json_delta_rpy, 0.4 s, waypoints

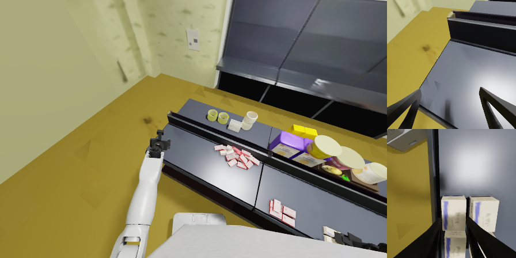R 51 -730 40, 7 17 -98, 91 -42 -1, 39. L 605 295 177, 79 7 -61, -2 -99 -14, 89. Base. Camera 158 60 955, 58 1 -82, 2 -100 0

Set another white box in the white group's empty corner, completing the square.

{"right": {"position": {"x": -0.2, "y": -3.5, "z": 30.8}, "rotation": {"roll": -0.6, "pitch": 0.1, "yaw": 0.1}, "grip": 0.44}, "left": {"position": {"x": -0.1, "y": -0.2, "z": 0.6}}, "base": {"forward": 0.0, "left": 0.0, "turn_left": 0.1}}
